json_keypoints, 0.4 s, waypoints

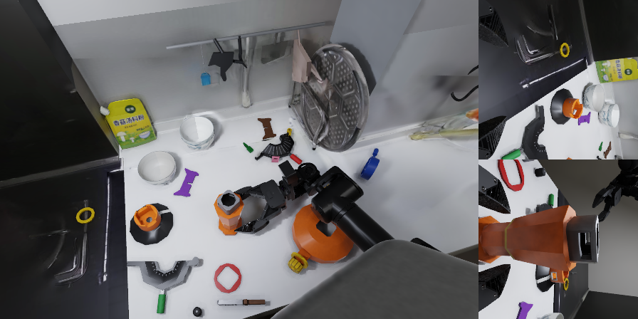R 426 30 43, -13 96 -25, 99 13 0, 72. L 270 442 124, 75 -30 -58, -38 -92 -1, 92. Camera 143 81 766, 54 -15 -83, -26 -97 0
{"right": {"points": [442.1, -85.3, 73.8, 380.9, 23.5, 43.5, 472.0, 35.8, 43.1]}, "left": {"points": [179.5, 478.8, 194.3, 248.5, 390.4, 123.7, 291.3, 494.3, 125.0]}}

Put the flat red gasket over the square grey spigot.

{"right": {"points": [449.2, -134.9, 86.5, 388.2, -26.0, 56.4, 479.2, -13.7, 56.0]}}
